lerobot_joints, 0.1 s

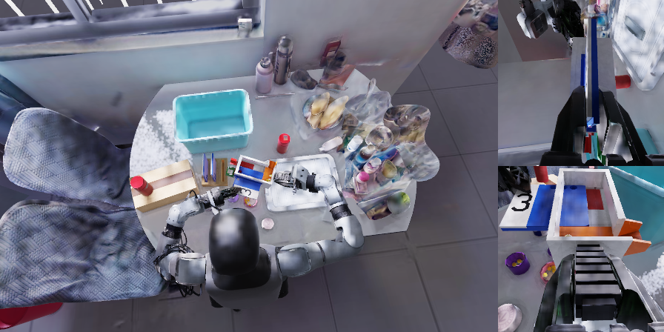R joints -27 -74 17 1 60 -1 61, 287 -143 172, 32 89 -32, 94 -34 -1, 22. L joints -28 42 -11 -15 33 -47 -29, 251 1 178, 30 -95 -12, 3 14 -99, 8. Camera -21 -20 1068, 37 -2 -93, -8 -100 -1
{"right_j1.pos": -26.9, "right_j2.pos": -74.3, "right_j3.pos": 17.4, "right_j4.pos": 1.3, "right_j5.pos": 59.9, "right_j6.pos": -0.9, "right_j7.pos": 60.9, "right_grip.pos": 27, "left_j1.pos": -28.4, "left_j2.pos": 41.8, "left_j3.pos": -10.5, "left_j4.pos": -14.8, "left_j5.pos": 33.4, "left_j6.pos": -47.2, "left_j7.pos": -28.6, "left_grip.pos": 10}

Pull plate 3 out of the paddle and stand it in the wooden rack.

{"right_j1.pos": -26.9, "right_j2.pos": -74.3, "right_j3.pos": 17.4, "right_j4.pos": 1.3, "right_j5.pos": 60.0, "right_j6.pos": -0.9, "right_j7.pos": 60.9, "right_grip.pos": 0, "left_j1.pos": -26.4, "left_j2.pos": 42.9, "left_j3.pos": -9.7, "left_j4.pos": -16.5, "left_j5.pos": 32.6, "left_j6.pos": -47.6, "left_j7.pos": -28.7, "left_grip.pos": 5}
